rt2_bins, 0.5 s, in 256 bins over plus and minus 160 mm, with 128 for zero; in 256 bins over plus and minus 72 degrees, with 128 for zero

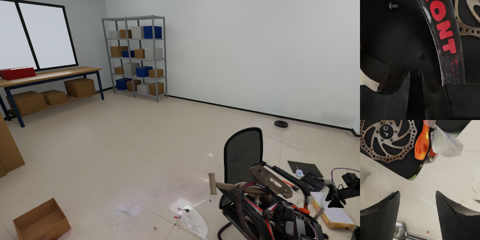R 225 -358 155, 54 46 -71, 64 -77 -1, 50. L 284 -43 27, 36 -63 -69, -83 -55 7, 17. Camera -65 853 1127, 81 -40 -43, -44 -90 0

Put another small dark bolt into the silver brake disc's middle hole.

0 128 128 128 128 128 128 107 128 128 129 128 128 128 207
